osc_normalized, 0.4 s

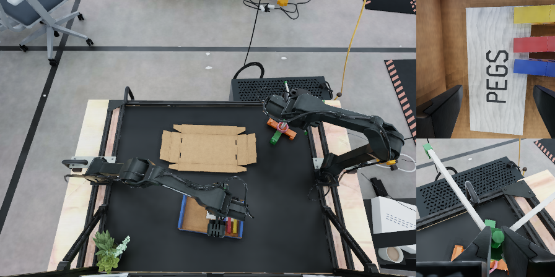R 225 -313 200, 67 -31 -68, -41 -91 1, 9. L -147 -22 28, -1 -11 -99, -99 12 -1, 62. Camera -294 19 1025, 42 0 -91, 1 -100 0

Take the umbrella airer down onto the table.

[0.000, 0.000, 0.000, 0.000, 0.000, 0.000, 1.00, 0.000, -0.002, 0.150, 0.000, 0.000, 0.000, -0.53]
